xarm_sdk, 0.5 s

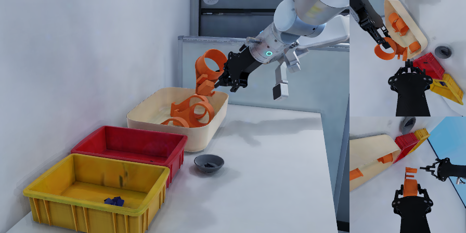R 533 -188 220, 65 74 -19, -55 62 56, 50. L 511 -73 218, 63 -45 -64, -35 58 -74, 8. Camera 339 814 453, 30 -89 -35, -95 -32 0
right.set_servo_cartesian([532.9, -188.2, 219.7, 108.6, 53.8, 153.7])
right.set_gripper_position(603)
left.set_servo_cartesian([511.3, -73.1, 218.4, -130.8, 11.9, -135.6])
left.set_gripper_position(99)

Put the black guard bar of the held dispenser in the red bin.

right.set_servo_cartesian([532.5, -187.6, 219.7, 100.9, 7.2, 140.4])
right.set_gripper_position(109)
left.set_servo_cartesian([541.0, -47.0, 189.3, -129.2, -0.6, -117.9])
left.set_gripper_position(0)
